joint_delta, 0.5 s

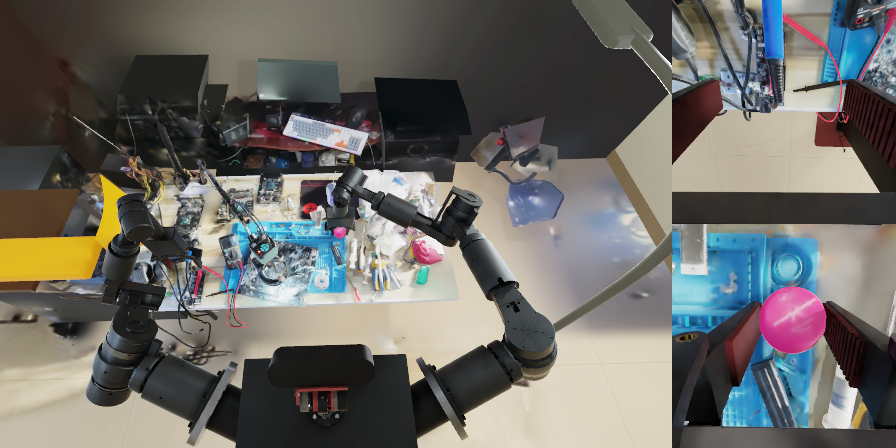R joints -12 79 36 -54 57 87 59, 557 -42 43, 22 1 -98, 0 -100 -1, 46. L joints 44 62 -93 -113 -65 142 -62, 370 470 168, 0 1 -100, 2 -100 -1, 86. Camera -108 -28 1204, 52 0 -86, -2 -100 -1

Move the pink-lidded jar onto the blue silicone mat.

R494503500504497493499515
